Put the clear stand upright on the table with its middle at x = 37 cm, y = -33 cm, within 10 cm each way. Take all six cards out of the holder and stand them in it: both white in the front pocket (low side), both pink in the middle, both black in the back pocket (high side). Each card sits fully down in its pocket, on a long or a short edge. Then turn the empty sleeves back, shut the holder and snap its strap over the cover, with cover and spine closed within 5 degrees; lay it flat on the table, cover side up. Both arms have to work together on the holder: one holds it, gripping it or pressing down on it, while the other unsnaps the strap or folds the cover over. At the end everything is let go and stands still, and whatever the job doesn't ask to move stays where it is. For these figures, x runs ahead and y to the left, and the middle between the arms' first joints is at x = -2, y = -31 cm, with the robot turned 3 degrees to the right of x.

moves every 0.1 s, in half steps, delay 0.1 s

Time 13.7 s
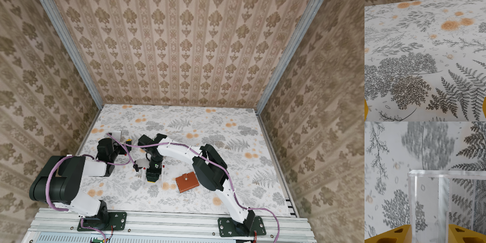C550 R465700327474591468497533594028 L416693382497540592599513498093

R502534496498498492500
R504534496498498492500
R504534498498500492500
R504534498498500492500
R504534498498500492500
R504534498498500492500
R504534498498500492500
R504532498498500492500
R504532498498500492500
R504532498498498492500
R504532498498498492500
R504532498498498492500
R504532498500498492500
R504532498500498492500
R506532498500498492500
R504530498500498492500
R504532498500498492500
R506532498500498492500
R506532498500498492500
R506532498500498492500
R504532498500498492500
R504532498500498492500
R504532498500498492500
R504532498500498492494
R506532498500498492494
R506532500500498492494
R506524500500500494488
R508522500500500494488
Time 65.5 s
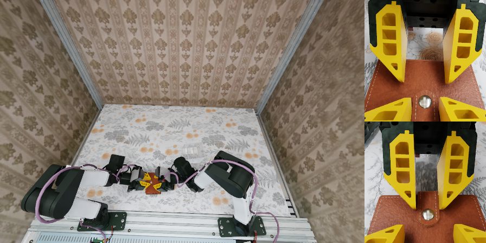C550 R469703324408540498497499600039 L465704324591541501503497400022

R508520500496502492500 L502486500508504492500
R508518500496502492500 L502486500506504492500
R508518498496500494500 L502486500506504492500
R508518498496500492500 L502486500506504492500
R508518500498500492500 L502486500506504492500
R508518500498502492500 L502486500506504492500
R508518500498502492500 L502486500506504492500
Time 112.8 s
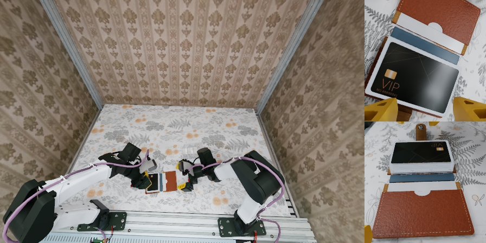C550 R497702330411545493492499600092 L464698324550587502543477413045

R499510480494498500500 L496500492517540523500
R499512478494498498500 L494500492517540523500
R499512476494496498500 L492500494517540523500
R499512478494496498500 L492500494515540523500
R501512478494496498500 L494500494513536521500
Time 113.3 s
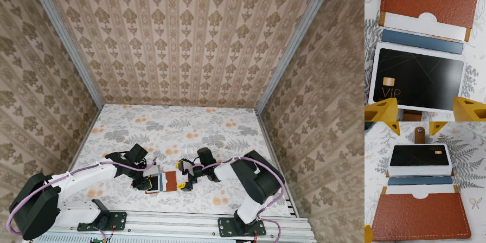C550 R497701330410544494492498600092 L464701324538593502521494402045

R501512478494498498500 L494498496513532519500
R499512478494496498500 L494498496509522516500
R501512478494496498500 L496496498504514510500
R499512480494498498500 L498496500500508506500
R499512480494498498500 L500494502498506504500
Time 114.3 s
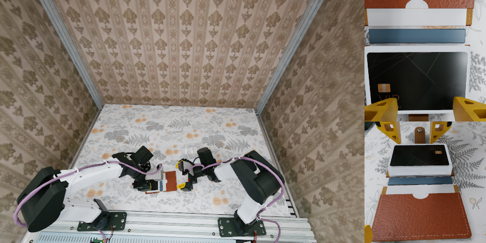C550 R497701330410544494492498600092 L464704323529596502509499400045

R499512478494496498500 L510490508
R501512478494496498500 L512490509
R501512480494496498500 L514490509
R501512478494496498500 L515490511
R499512480494496498500 L514490509
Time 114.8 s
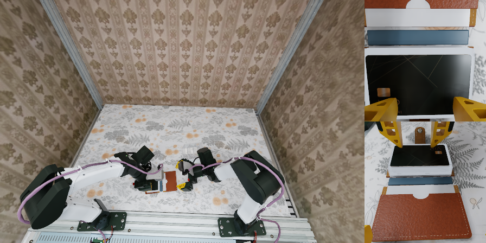C550 R497701330410544494492498600092 L465705324528596501509499400045

R499512480494498498500 L512490509
R499512480494498498500 L510488508
R501512480494498498500 L508486506
R501512478494496498500 L508486506
R501512480494496498500 L508486506
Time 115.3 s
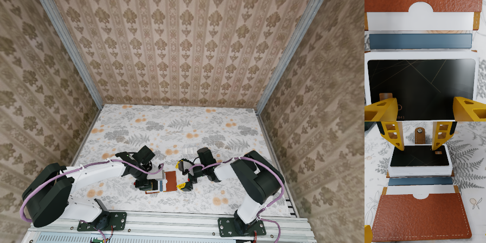C550 R497701330410543494492498600092 L465705324528596502509499400045

R501512480494496498500 L508486504
R501512480494496498500 L508486504
R501514480494498498500 L508486504
R501514480494498498500 L508486504
R501512480 L508486506
R499508484 L504488502
R497508486 L500494498
R497506486 L496498494
R497506486 L496498494
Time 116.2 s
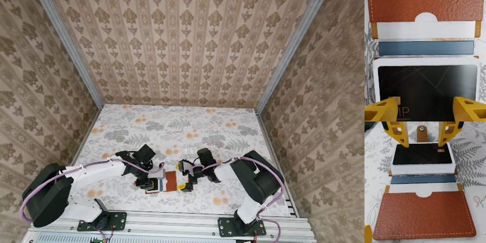C550 R497702329410544493492499600092 L467704326530595503508501400045

R499508486 L496498494
R499508486 L496498494
R499508486 L498498494
R499508486 L498498496
R499508486 L498498496
R499508486 L498498496
R499506488 L498498496
R500504494 L498500496
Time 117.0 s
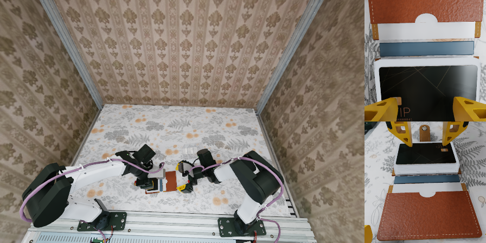C550 R497702327410544492491501600092 L467704326530595503507501400045

L498500496
L498498496
L498498496
R500502496 L498498496
L498500496
L498498496
L498500496
L498500496
R496504502 L498506496
R492508504502498500500 L496514496
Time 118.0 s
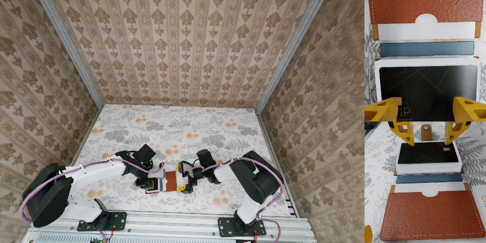C550 R497703327410544492491501600092 L467704326530595503507501400045

R494506504 L496512496
R490504506 L494518494
R489500513 L494522494
R489500513 L494524494
R491496514 L492528494
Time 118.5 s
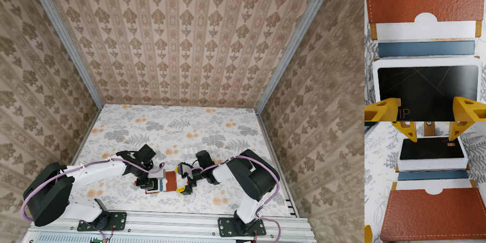C550 R496706326411544490490503599092 L467705326530595503507501400045

R491492514 L490530494
R491490516 L492528494
R493492514 L494522492
R493492514 L494518494
R493492514 L492518492
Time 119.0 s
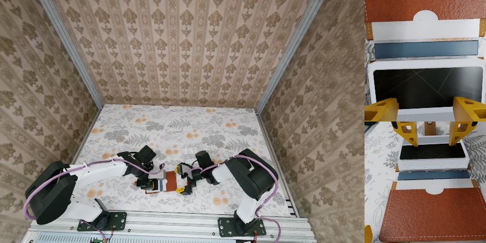C550 R496705326411544490490502599092 L467706326530595503506501400045

R493492514 L492518492
R495492514 L492518492
R495492514 L492518492
R495492514 L492518492
R495492514 L492518492
R495492516 L488518491
R495492514 L486518491496498506500
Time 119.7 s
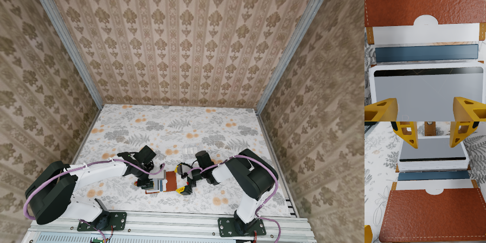C550 R496705326411544490490502599092 L468706326531595503506501400045

R495494514 L488518491496498506500
R496496510 L486518491496498506500
R497496512 L486518491496498506500
R497496512 L486518491496498506500
R496496510 L486518491496498506500
R496496510 L486518491496498506500
R496496510 L488518491496498506500
R496496510 L486518491496498506500
R496496510 L486518491496498506500
R496496510 L486518491496498506500
R498498508 L486518491496498506500
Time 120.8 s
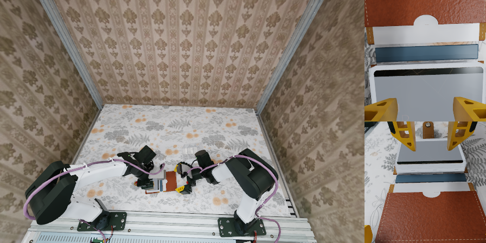C550 R495704327410543490490501599092 L468706326531595503506501400045

R500500506 L486518491496498506500
R500502504 L486518491496498506500
R500502504 L486518491496498506500
R500502504 L486518491496498506500
R500502504 L486518491496498506500
R500502504 L486518491496498506500
L486518491496498506500
L488518491496498506500
L486518491496498506500
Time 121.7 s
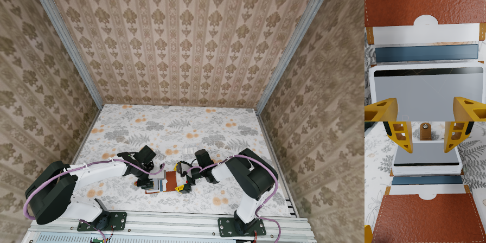C550 R495704328410544491490500600092 L468706326531595503506501400045

L486518491496498506500
L496518492496498506500
L504516492496498506500
L512516493496498506500
L518516495496498506500
L520516497496498506500
L518516497496496504500
L516516495496496504500
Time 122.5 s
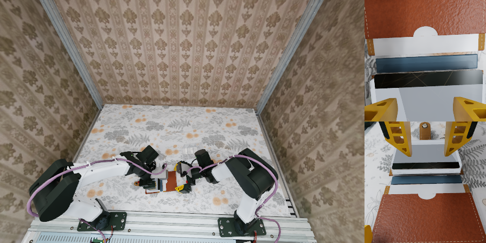C550 R495704328411544491490500600092 L471706326531595502505501400045

L518516495498496504500
L520516495498496504500
L520516497496496504500
L514516495496496504500
L508516496496496504500
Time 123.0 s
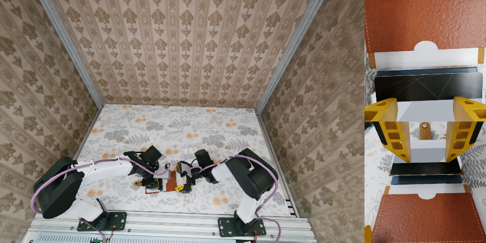C550 R495704328411544491490500600092 L473706327530595503505501400045

L504516496498496504500
L504516496498496504500
L504516496496496504500
L504516496
L504516496
L504516496
L504516496
L504516496
L504516496
L504516496
L504516496
L508514496
L512514495
L510514496
L508514496
L504514494499496488500
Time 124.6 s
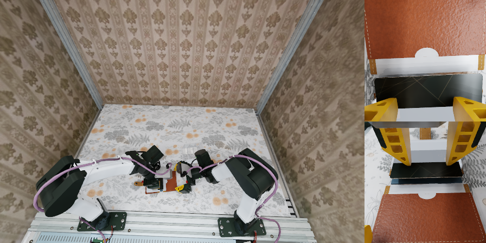C550 R495704328411544491490500600092 L474706327530595502505501400045

L504512494499496474500
L502510494500496460500
L506510492500500454500
R490500498 L506508492500502454500
R478502497 L504508492500504454500
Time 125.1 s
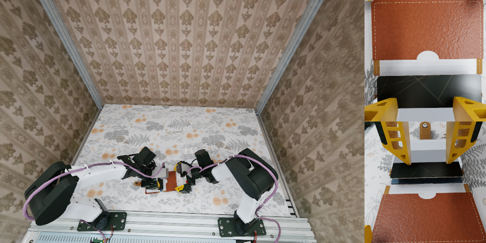C550 R495704328411544491490500600092 L475706327548588505508501400045

R468502497 L504506492502504454500
R462498500 L502506490502504454500
R462494506 L501506488502504458500
R464490508 L499504488500504464500
R468492507504502504500 L499504488501504470500
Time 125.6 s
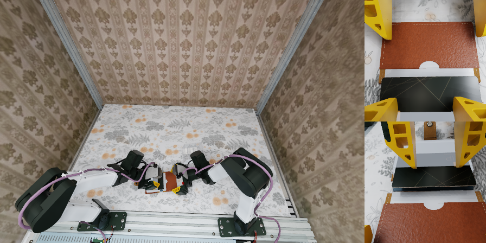C550 R490706326412545489489503599092 L475705327573568508509502400045

R478490509 L499506486497504480500
R478490509504502504500 L499506488496504490500
R478492507504502504500 L499508488496504496500
R474492503504502504500 L497508488
R474494503504502504500 L495508488
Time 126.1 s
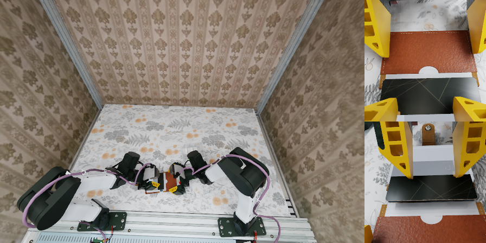C550 R487706326412545489489503599092 L476705327580560508508502400045

R480492505506502504500 L495508488
R486490509506502504500 L495508488
R490488508506502504500 L495508488
R490488506506502504500 L495508488
R490490506504502504500 L495508488
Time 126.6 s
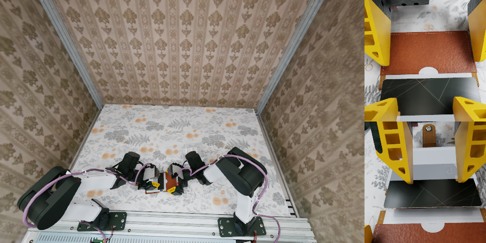C550 R485707326412546489489503599092 L476705327580560507508502400045

R490490506504502504500 L495508488
R490490504504502506500 L495508488
R490490504504502506500 L495508488494500502500
R490490504506502504500 L496508490494500502500
R492492504506500504500 L496508490494500502500
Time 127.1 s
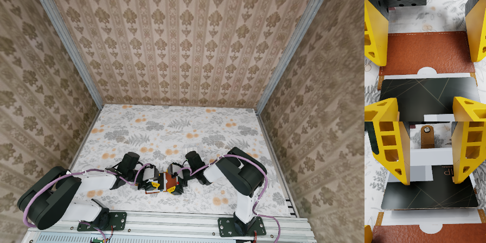C550 R485706327412545489490503599092 L476705327580559507507502400045

R492492502504500504500 L496508492
R492492502504500504500 L496508492
R492492502504500504500 L496508492
R492492502504500504500 L496508492
R492492502504500504500 L496508492
R492492502504500504500 L496506492
R492492502 L496506494
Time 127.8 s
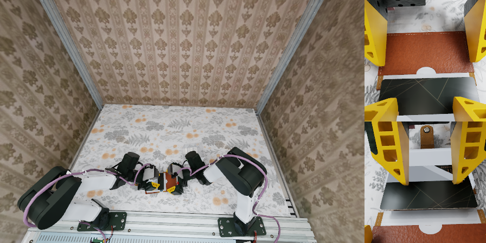C550 R485706327411545490490503599092 L476705327581559507507502400045

R494492502 L498504496
R498496504 L498504496
R498498504 L498504496
R500498502 L498504496
L498504496
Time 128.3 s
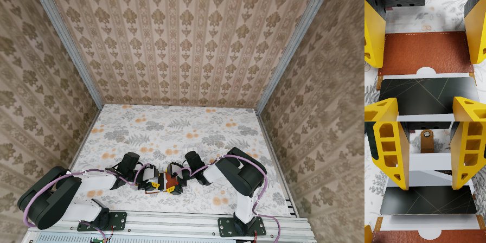C550 R484705327411544490490501599092 L476705327581559507507502400045

L498504496
L498504496
L498504496
L496504496
L496504496
R490502498 L498504496
R482506497 L498504496
R482506497 L498504496
R482506499 L496504496
R482502503 L496504496
R480502503 L496504496
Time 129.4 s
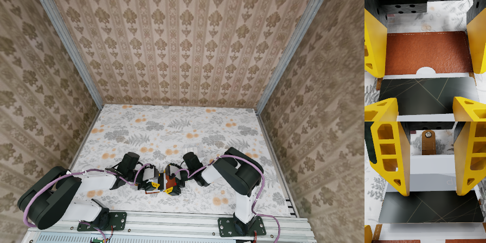C550 R481706326411544490489501599092 L476705327581559507507502400045

R480502501 L498504496
R480502501 L498504496
R484502501 L498504496
R488502503 L498504496
R494502502 L496504496
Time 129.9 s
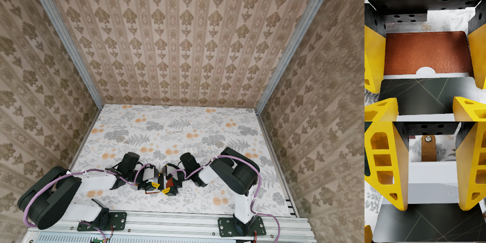C550 R478707326411544490489501599092 L476705327581559507507502400045

R496500502 L496504498
L496504498
L498504496
L498504496
L498504496
L498504496
L498504496
L496504498
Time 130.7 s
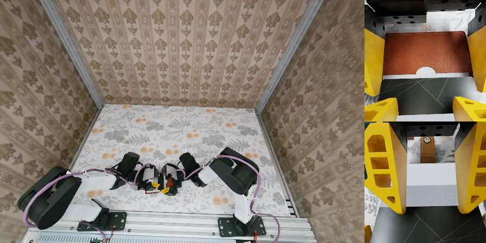C550 R478707326411544490490501599092 L476705327581559507507502400045

L496504498
L496504498
L498504496
L498504496
R500502500500500500495 L498504496
R500502500500500500495 L496504498
R500500500500500500495 L496504498
R500500500500500500495 L498504496
R500498500500500500495 L498504496
R502498502500500500495 L498504496
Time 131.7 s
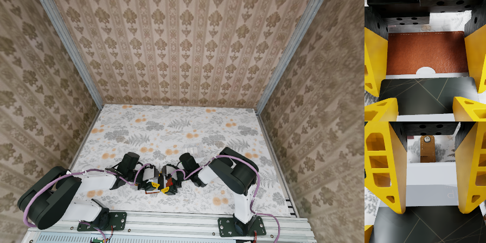C550 R477707326411544490490501599085 L476705327581559507507502400045

R500498502500500500495 L496504498
R500498500500500500495 L498504498
R500498502500500500509 L498504496
R502498502 L498504496
R500498502 L496504498
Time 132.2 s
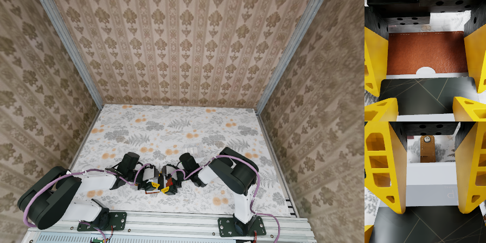C550 R477707326411544490490501599084 L476705327581559507507502400045

R500498502 L496504498
R502498500 L498504496
R502498500 L498504496
R502500500 L498504496
R500498500 L496504498
R500498502 L496504498
R502498502 L498504496
R500498502 L498504496
R502498500 L498504496
R500498500 L496504498
R500498500 L496486498
R502498502 L498468498
L498470496
L502472504
L509472516508498498500
